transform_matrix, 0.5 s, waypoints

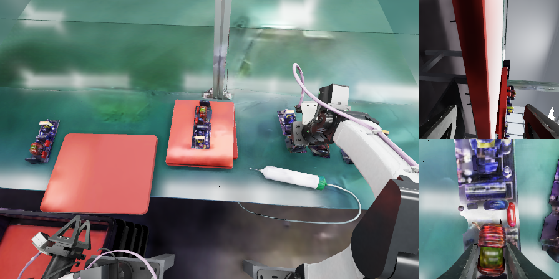R 413 -268 90, 36 1 -93, 6 -100 2, 22. L 123 380 25, 98 -12 -14, 14 -2 99, 56. Camera 91 0 696, 44 2 -90, 5 -100 0
right matrix: 0.931 0.065 0.359 0.413 0.066 -0.998 0.008 -0.268 0.359 0.017 -0.933 0.090; gripper: 0.022
left matrix: 0.124 0.138 0.983 0.123 0.992 -0.017 -0.123 0.380 0.000 0.990 -0.139 0.025; gripper: 0.056

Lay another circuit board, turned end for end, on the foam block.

right matrix: 0.916 0.023 0.401 0.396 0.020 -1.000 0.010 -0.170 0.401 -0.001 -0.916 0.152; gripper: 0.008
left matrix: 0.123 0.137 0.983 0.123 0.992 -0.017 -0.122 0.380 0.000 0.990 -0.138 0.025
